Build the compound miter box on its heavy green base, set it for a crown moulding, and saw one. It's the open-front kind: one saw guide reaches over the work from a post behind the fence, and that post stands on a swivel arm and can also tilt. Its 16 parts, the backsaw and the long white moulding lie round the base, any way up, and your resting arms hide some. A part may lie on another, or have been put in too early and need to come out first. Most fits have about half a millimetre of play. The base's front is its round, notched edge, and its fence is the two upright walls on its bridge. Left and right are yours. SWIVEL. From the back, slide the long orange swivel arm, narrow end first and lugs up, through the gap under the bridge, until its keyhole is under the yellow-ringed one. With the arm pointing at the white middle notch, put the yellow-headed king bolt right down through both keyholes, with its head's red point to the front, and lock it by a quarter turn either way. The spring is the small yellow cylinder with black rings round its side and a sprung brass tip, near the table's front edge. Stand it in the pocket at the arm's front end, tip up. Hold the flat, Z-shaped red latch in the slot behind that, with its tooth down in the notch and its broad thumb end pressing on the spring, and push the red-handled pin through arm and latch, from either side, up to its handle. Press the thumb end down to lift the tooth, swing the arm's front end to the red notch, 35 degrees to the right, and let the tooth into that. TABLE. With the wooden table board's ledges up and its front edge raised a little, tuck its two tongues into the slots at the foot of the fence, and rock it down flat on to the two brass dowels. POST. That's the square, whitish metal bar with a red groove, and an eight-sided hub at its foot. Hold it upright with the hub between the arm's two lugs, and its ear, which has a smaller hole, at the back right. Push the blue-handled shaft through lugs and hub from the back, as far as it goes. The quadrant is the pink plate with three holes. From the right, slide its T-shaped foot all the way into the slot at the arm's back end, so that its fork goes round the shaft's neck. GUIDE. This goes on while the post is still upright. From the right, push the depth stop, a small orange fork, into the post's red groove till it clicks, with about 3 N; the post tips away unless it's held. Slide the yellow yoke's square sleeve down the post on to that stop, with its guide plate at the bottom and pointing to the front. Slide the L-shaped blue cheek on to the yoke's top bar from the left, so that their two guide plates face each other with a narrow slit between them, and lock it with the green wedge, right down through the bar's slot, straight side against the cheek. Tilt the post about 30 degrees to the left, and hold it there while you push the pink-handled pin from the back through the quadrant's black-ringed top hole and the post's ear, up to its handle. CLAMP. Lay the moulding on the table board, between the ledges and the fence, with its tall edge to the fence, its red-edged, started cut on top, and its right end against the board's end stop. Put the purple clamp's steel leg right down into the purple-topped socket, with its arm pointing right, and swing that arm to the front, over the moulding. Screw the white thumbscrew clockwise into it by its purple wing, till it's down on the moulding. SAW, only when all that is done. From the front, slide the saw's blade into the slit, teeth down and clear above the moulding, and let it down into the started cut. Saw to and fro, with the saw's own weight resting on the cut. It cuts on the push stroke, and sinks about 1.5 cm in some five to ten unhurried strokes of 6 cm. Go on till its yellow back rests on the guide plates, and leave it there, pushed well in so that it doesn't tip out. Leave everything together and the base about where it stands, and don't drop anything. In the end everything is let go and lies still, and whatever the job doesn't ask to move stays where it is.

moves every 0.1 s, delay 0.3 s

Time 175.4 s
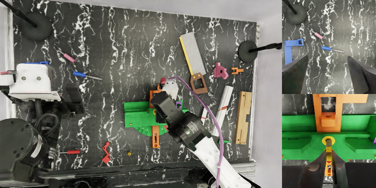C601 R545665217500598520600500501009 L468607252502556583600497499071

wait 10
R499501500
R499502500
R499503501
R500503502
R501504501
R501504501
R501504500
R500503500
R499504500
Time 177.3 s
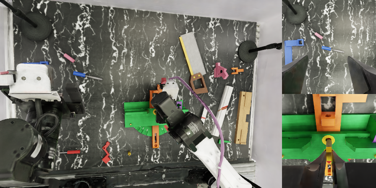C601 R546665217500598520600500501009 L468607252502556583600497499071

R498504500
R498505501
R499505502
R499505502
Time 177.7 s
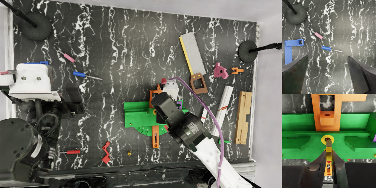C601 R546665216500598520600500501009 L468607252502556583600497499071

R499505502
R499505502
R499505502
R499505502
R499505502
R499505502
R499505502
R499505501
R499505501
R499504501
R499504501
R499504501
R499502501
R500500500
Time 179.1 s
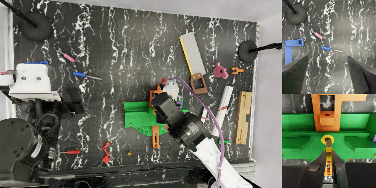C601 R546665216500598520600500501009 L468607253502556583600497499071

R500496500
R500493500
R500493500
R500493500
R500493500
R500493500
R500493500
R501494500
R502497499
R503500497
R503501496
R502501497
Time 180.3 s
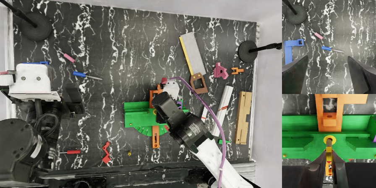C601 R545663218498597522600502501009 L468607253502556583600497499071

hold
hold
hold
hold
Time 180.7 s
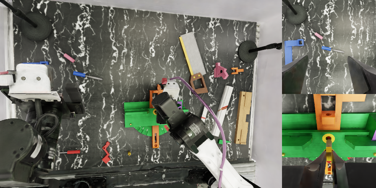C601 R545663217500598521600500501009 L468607253502556583600497499071

R499503501
R498505501
R498505501
R498504501
R499502501
R499502501
hold
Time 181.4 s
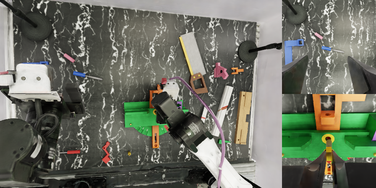C601 R546664217500598520600500501009 L468607253502556583600497499071

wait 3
R499502501
R499503501
R501503501
R502503500
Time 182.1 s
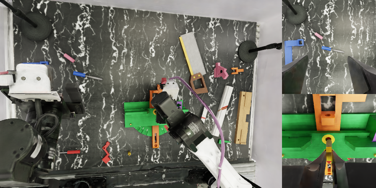C601 R545664217500598520600500501009 L468607253502556583600497499071

R502503499
R502502498
R501501498
R501500498
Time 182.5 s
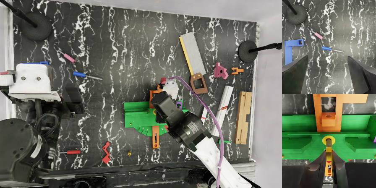C601 R545665217500598520600500501009 L468607253502556583600497499071

R500498499
R500498500
R500498500
R501498501
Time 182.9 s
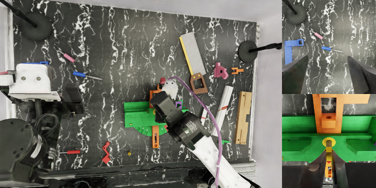C601 R545666217500598520600500500009 L468607253502556583600497499071

R502498501
R503499500
R502499500
R501500499
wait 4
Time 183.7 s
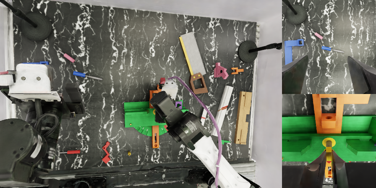C601 R545667217500598520600500500009 L468607253502556583600497499071

hold
R501498500
R501498500
R501498500
R501498500
R501498500
R501498500
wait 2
R500500501
R500502500500500500493
R500503500
R500504500
R501505500
R501507499
R501508499
R501508499
R501506500
R501504500
R501504499
R501503499
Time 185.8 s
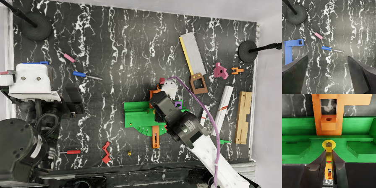C601 R545668217500598520600500500009 L468607253502556583600497499071

R501503499
R501503499
R501503499
R501502499
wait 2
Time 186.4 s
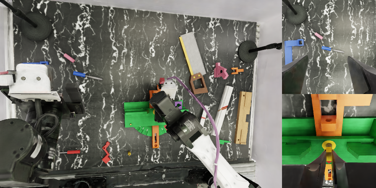C601 R545669217500598520600500500009 L468607253502556583600497499071

hold
R500502500
R500505500
R500507500
R500509500
R499508501
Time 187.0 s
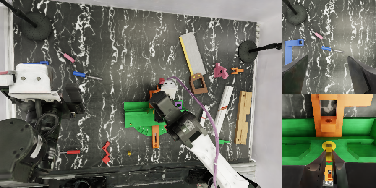C601 R545669217500598520600500500009 L468607253502556583600497499071

R499508501499499500493
R500508501
R500510500
R500510499
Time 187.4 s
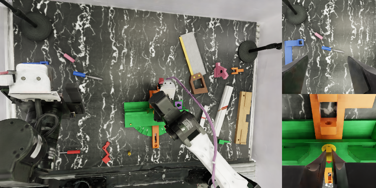C601 R545671217500598520600500500009 L468607253502556583600497499071

R500509499
R499507499
R500506499
R500506499
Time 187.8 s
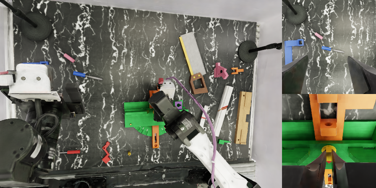C601 R545672217499598520600500500009 L468607253502556583600497499071

R500506499
R500504499
R500503499
R500503499
R500503499
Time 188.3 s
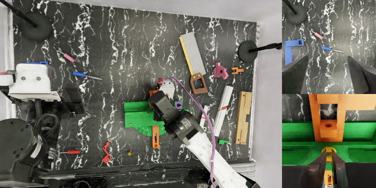C601 R545673217500598520600500501009 L468607253502556583600497499071

R500503499
R500503499
R500503499
R500503499
R500503499
R500503499
R500502499
R499502499499496500505
R499502499499491500500
R498502499499483500500
R497502499499477500500
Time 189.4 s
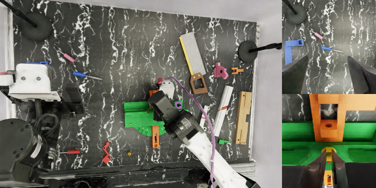C601 R545673217499598520600500502009 L468607253502556583600497499071

R497502499500473499500
R497502500500471499500
R497502499500469499500
R497502499500468499500
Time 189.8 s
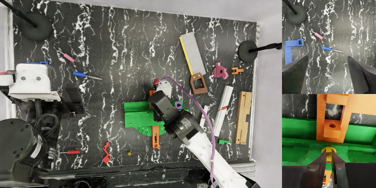C601 R545673217495598519598501518009 L468607253502556583600497499071

R498502499500468499500
R498502499500468499500
R498502499500468499500
R498502498500468499500
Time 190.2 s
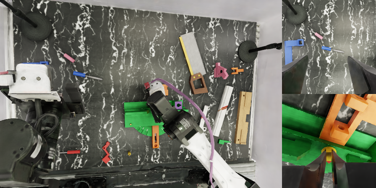C601 R545673217490598517590501544009 L468607253502556583600497499071

R498502498500468499500
R498502498500468499500
R499502498500468499500
R499502498500468499500
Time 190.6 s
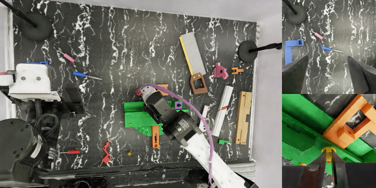C601 R544673216486598513573502568009 L468607253502556583600497499071

R499502498500468499500
R499502498500467499500
R500502498500467498500
R500502498500468498500
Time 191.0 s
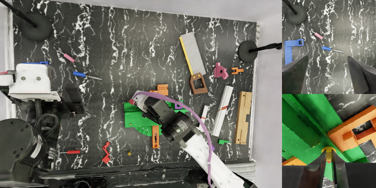C601 R544673216482598509551502586009 L468607253502556583600497499071

R501502499500468499500
R501502498500468499500
R501502499500472499500
R501502499501475499500
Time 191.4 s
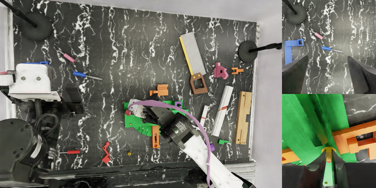C601 R544673216481598503524501597009 L468607253502556583600497499071

R501502500501483499500
R501502500501489499500
R502502500500494499500
R502502500500496499500
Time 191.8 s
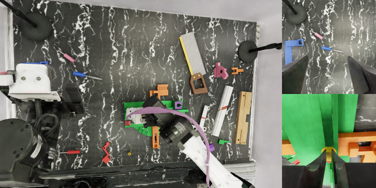C601 R544673215481598499501502600009 L468607253502556583600497499071

R502502500
R501502501
R501502501
R501502501
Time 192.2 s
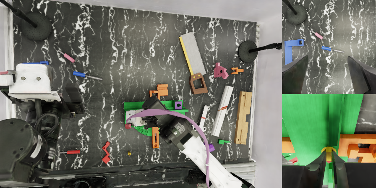C601 R544673215481598498497502600009 L468607253502556583600497499071

R501502501
R501502501
R501502501
R501502501
R501502501
R500501501500500500490
R500501501
R500501500500500500520
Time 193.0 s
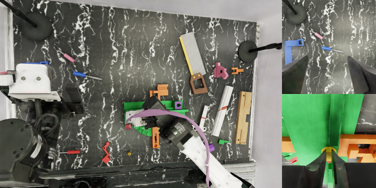C601 R544673215481598498496502600009 L468607253502556583600497499071

R499501500500500500520
R499501500500500500518
R498501505
R499501507
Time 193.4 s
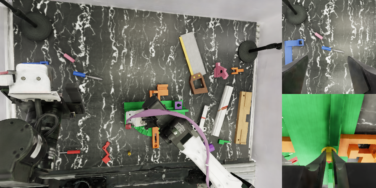C601 R544673213482598495496504600025 L468607253502556583600497499071

R499501507
R499501507
R500492507
R502484507
R503475507
R504467508503501501500
R503468508504501502500
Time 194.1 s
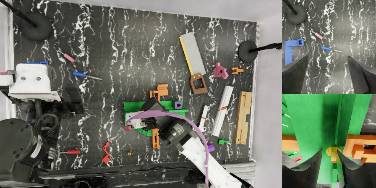C601 R544673213482598495496505600027 L468607253502556583600497499071

R503469507504501502500
R503475505504501502500
R502476506504501503500
R500476507505501503500
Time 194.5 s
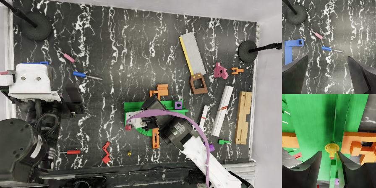C601 R545671214483598494495505600027 L468607253502556583600497499071

R500476507505501503500
R500477506504501503500
R499480505504501503500
R500484502503500503500
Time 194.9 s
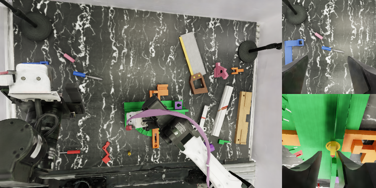C601 R545670214484598494496506600027 L468607253502556583600497499071

R499488501503500502500
R499492500
hold
R499504499
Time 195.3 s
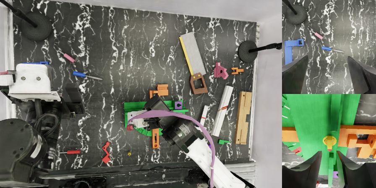C601 R545665215482598497496502600027 L468607253502556583600497499071

R500506499
R499506499
R499506499
R500505499
